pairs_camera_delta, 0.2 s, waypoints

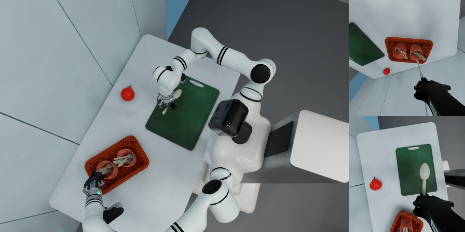R -32 -43 1108, 0 28 96, 83 54 -16, 9. L -347 250 985, -32 -32 89, -80 59 -7, 1. Camera 1312, 0 -29 -96

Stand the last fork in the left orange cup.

R: position x=+0 y=+0 z=+0 grip=-9 | L: position x=+1 y=+6 z=+31 rotation rx=-0.2 ry=+0.3 rz=-0.2 grip=-1
